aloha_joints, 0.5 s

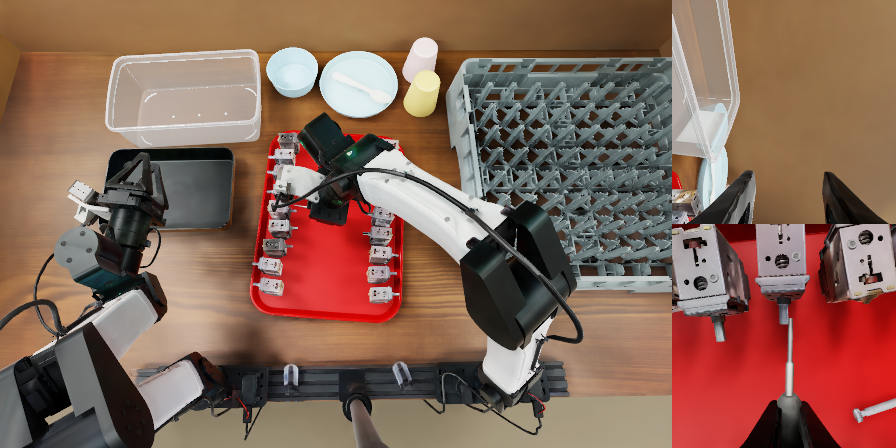R joints 38 117 88 -46 -12 -40, 321 58 87, 5 34 -94, 98 -19 -1, 10. L joints 31 82 17 63 36 -87, 355 335 209, 99 -12 -1, 1 2 100, 34. Camera 60 28 787, 31 -1 -95, -2 -100 0
[0.546, 1.439, 0.293, 1.105, 0.628, -1.522, 0.36, 0.665, 2.041, 1.534, -0.795, -0.214, -0.690, 0.11]

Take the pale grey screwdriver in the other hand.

[0.306, 1.323, 0.167, 1.114, 0.666, -1.519, 0.37, 0.514, 1.667, 0.969, -0.114, -0.516, 0.169, 0.00]
